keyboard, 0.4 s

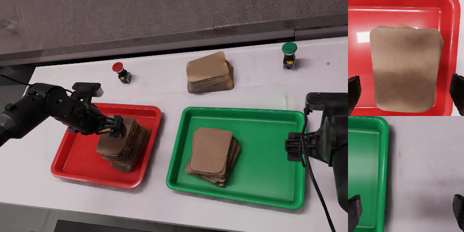R 124 586 232, 7 93 35, 98 0 -19, 99. L -383 592 356, 4 99 17, 97 1 -24, 99. Camera 716, -27 82 51, 95 31 0

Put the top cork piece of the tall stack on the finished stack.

L> f19 w1
